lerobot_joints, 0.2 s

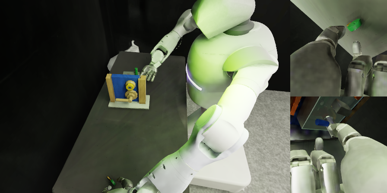R joints 66 -59 -6 98 35 -16 -12, 443 -130 85, 44 90 -6, 15 -1 99, 22, tips -49 -75 197, -46 -103 196, -29 -73 101, -9 -76 96, 11 -84 87. L joints 93 -56 -63 48 -12 -2 27, 508 503 50, 29 -58 -76, 72 66 -22, 28, tips -45 78 195, -45 114 195, -23 80 98, -2 81 92, 15 86 84. Camera 364 727 826, 4 -70 -72, -100 -5 0
{"right_j1.pos": 66.0, "right_j2.pos": -59.4, "right_j3.pos": -6.1, "right_j4.pos": 98.5, "right_j5.pos": 35.0, "right_j6.pos": -16.4, "right_j7.pos": -12.2, "right_grip.pos": 24, "right_thumb_x.pos": -49.2, "right_thumb_y.pos": -75.0, "right_thumb_z.pos": 197.4, "right_index_x.pos": -46.1, "right_index_y.pos": -102.8, "right_index_z.pos": 195.6, "right_middle_x.pos": -29.1, "right_middle_y.pos": -73.4, "right_middle_z.pos": 100.8, "right_ring_x.pos": -8.9, "right_ring_y.pos": -76.5, "right_ring_z.pos": 95.9, "right_little_x.pos": 10.6, "right_little_y.pos": -84.5, "right_little_z.pos": 87.0, "left_j1.pos": 93.4, "left_j2.pos": -55.9, "left_j3.pos": -63.2, "left_j4.pos": 47.8, "left_j5.pos": -11.6, "left_j6.pos": -2.1, "left_j7.pos": 26.8, "left_grip.pos": 29, "left_thumb_x.pos": -44.7, "left_thumb_y.pos": 77.9, "left_thumb_z.pos": 195.3, "left_index_x.pos": -44.5, "left_index_y.pos": 113.9, "left_index_z.pos": 194.6, "left_middle_x.pos": -23.1, "left_middle_y.pos": 79.9, "left_middle_z.pos": 98.1, "left_ring_x.pos": -2.3, "left_ring_y.pos": 81.1, "left_ring_z.pos": 92.4, "left_little_x.pos": 14.9, "left_little_y.pos": 85.8, "left_little_z.pos": 84.0}

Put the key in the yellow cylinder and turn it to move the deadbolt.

{"right_j1.pos": 66.0, "right_j2.pos": -59.4, "right_j3.pos": -6.1, "right_j4.pos": 98.5, "right_j5.pos": 35.0, "right_j6.pos": -16.4, "right_j7.pos": -12.2, "right_grip.pos": 26, "right_thumb_x.pos": -48.9, "right_thumb_y.pos": -75.8, "right_thumb_z.pos": 197.1, "right_index_x.pos": -45.9, "right_index_y.pos": -102.2, "right_index_z.pos": 195.3, "right_middle_x.pos": -29.1, "right_middle_y.pos": -73.4, "right_middle_z.pos": 100.7, "right_ring_x.pos": -8.9, "right_ring_y.pos": -76.5, "right_ring_z.pos": 95.9, "right_little_x.pos": 10.5, "right_little_y.pos": -84.5, "right_little_z.pos": 87.0, "left_j1.pos": 91.3, "left_j2.pos": -54.8, "left_j3.pos": -62.5, "left_j4.pos": 45.1, "left_j5.pos": -10.9, "left_j6.pos": -0.7, "left_j7.pos": 27.9, "left_grip.pos": 32, "left_thumb_x.pos": -44.7, "left_thumb_y.pos": 78.1, "left_thumb_z.pos": 195.2, "left_index_x.pos": -44.4, "left_index_y.pos": 113.5, "left_index_z.pos": 194.4, "left_middle_x.pos": -23.1, "left_middle_y.pos": 80.0, "left_middle_z.pos": 98.0, "left_ring_x.pos": -2.3, "left_ring_y.pos": 81.1, "left_ring_z.pos": 92.4, "left_little_x.pos": 14.9, "left_little_y.pos": 85.8, "left_little_z.pos": 84.0}
